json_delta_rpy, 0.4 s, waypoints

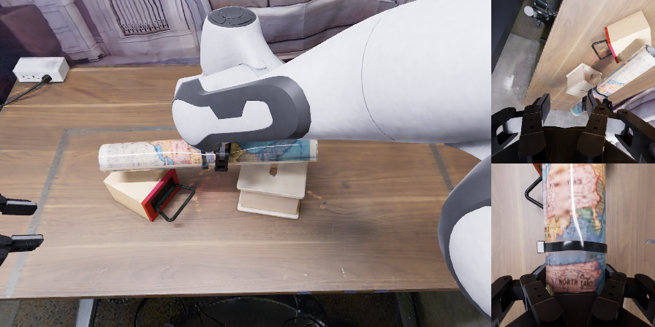R 541 45 171, 0 10 -99, 100 -2 0, 56. L 300 295 354, 30 -64 -71, 91 42 0, 45. Camera 88 8 792, 57 -2 -82, -3 -100 0

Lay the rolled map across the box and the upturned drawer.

{"right": {"position": {"x": 8.7, "y": 4.5, "z": -34.0}, "rotation": {"roll": 0.3, "pitch": 0.0, "yaw": 0.9}, "grip": 0.20}, "left": {"position": {"x": 0.2, "y": -0.2, "z": 0.1}}}
